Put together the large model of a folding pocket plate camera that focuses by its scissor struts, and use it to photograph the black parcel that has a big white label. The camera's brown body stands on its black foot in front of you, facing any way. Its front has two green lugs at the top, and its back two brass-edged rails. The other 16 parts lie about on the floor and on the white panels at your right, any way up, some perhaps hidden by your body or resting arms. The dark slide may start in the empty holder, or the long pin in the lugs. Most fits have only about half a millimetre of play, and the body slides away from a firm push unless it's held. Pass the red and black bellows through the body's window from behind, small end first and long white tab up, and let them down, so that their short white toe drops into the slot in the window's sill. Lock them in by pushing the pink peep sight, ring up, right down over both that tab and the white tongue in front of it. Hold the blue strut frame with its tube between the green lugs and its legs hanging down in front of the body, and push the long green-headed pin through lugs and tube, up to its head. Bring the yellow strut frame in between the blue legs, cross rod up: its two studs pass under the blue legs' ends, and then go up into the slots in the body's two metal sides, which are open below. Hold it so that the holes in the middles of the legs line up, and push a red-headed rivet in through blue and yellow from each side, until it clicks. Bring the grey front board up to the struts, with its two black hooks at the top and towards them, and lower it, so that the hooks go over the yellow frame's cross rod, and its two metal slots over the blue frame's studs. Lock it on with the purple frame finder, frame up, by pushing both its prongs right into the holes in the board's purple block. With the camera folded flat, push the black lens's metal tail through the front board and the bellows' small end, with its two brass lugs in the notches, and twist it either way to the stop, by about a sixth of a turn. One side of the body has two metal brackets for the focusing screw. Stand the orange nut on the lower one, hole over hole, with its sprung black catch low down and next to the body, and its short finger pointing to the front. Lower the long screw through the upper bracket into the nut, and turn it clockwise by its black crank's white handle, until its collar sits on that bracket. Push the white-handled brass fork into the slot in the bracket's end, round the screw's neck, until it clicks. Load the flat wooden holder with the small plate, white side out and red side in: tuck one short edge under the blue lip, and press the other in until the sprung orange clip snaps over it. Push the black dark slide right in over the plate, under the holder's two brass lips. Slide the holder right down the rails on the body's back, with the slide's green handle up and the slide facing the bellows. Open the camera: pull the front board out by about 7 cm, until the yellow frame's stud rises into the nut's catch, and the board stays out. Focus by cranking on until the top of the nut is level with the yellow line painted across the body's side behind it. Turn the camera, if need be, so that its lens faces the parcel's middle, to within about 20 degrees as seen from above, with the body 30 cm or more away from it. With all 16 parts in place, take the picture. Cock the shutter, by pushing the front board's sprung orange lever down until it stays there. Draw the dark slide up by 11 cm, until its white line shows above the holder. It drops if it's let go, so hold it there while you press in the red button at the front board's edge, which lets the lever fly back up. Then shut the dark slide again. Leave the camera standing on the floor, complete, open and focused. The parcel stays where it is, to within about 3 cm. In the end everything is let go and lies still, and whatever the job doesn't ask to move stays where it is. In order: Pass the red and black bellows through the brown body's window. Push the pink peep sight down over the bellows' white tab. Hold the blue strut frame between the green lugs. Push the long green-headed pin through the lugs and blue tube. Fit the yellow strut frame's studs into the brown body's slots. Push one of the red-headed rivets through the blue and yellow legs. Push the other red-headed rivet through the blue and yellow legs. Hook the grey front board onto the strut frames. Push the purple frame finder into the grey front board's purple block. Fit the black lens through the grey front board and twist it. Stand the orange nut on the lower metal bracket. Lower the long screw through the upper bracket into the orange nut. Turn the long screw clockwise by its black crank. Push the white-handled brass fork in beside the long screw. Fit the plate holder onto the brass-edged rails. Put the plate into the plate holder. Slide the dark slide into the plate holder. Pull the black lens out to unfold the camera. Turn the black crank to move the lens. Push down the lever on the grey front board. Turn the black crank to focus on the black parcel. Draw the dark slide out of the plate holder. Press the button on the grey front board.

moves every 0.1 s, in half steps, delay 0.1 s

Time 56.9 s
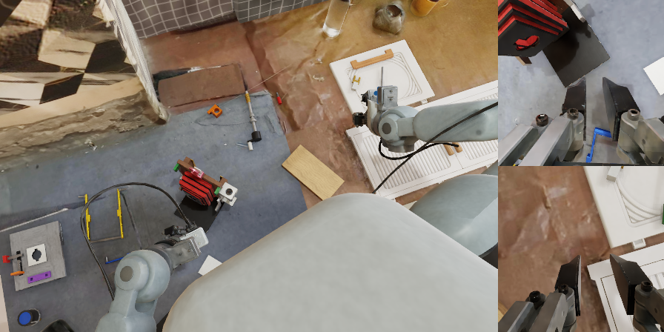C573 R582772372496589545600502504028e628630310 L457755280510594532538526411015e429683165

R547516523501510498500 L491508490495502507500e529516499
R542516524500508500500 L494508489496500505500
R551520528500512500500 L482514482491502511500
R570524535501516498500 L484516481488502513500
R545516523501510498500 L489510491494502508500e517512505
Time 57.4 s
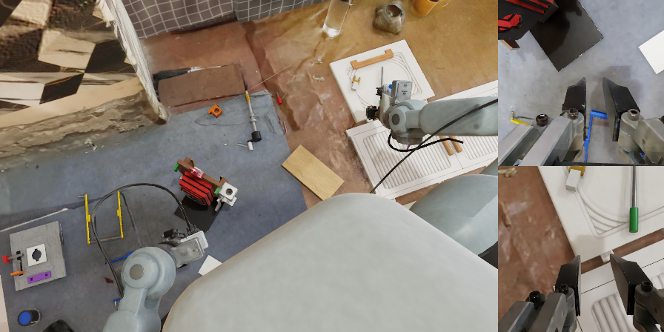C573 R596777379501589545600502494028e627632310 L453757276502597526534524409015e431684166

R543514522501510498500 L481522477493502508500e522508494
R551520528500512500500 L470536457485500509500
R566524534501514498500 L458544448482500512500
R548514524501510498500e499520493 L474530468488500508500
R520504510e503512493 L473528470488502508500
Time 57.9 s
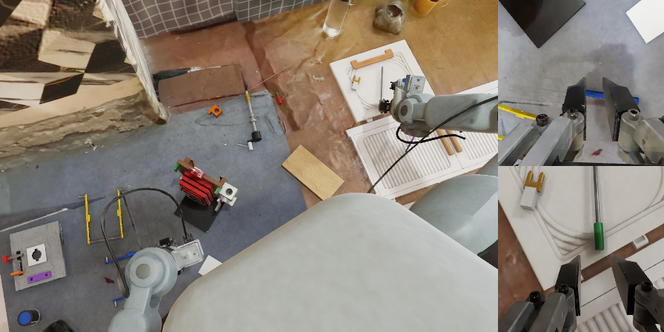C573 R607781385506589545599501485028e626636311 L447764268494599516531517407015e432685166

L465536460487502510500e509502495
L458544450484502513500e512502492
L478530465489500506500
L479528468489500506500
L468536457485500509500
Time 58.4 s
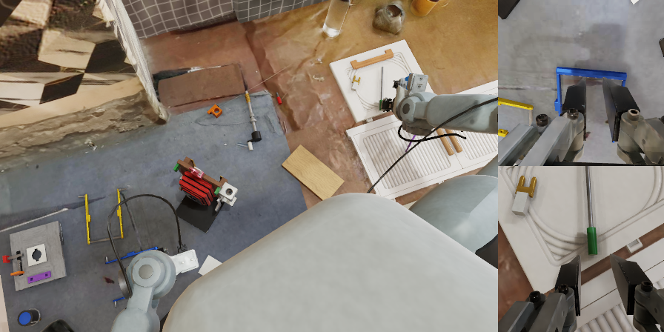C573 R607781385506589545599501484028e626637310 L439772260487599506529510405015e433685165

L463542453483500510500
L472528469488500508500e511506500
L478522474491502507500e516506498
L481522473491500505500
L481522473491500505500
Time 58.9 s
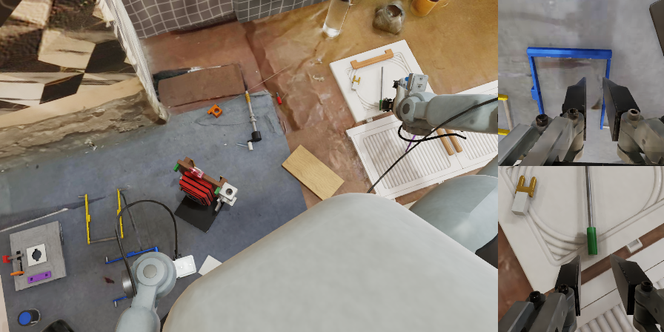C573 R608781385506589545599501484028e626637310 L432779251479598496528502404015e434685165

L485518479493500506500
L488514482494500504500
L490512487495500502500
L491510490e516506498
L491508490497500503500e521508496
